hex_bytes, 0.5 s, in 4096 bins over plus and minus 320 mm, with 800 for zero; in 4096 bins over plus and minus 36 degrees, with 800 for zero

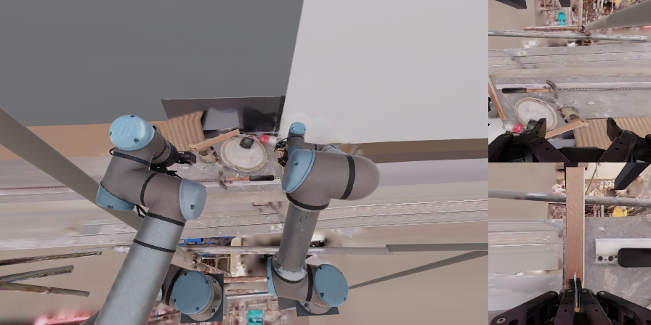R 252 915 695, 0 100 0, -100 0 -5, 4. L -239 546 438, -1 89 45, -100 0 -3, 88. Camera 967, 0 78 63, 100 0 0

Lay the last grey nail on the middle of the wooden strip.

7FF7FD8408027F87EECBC800800800800800800000
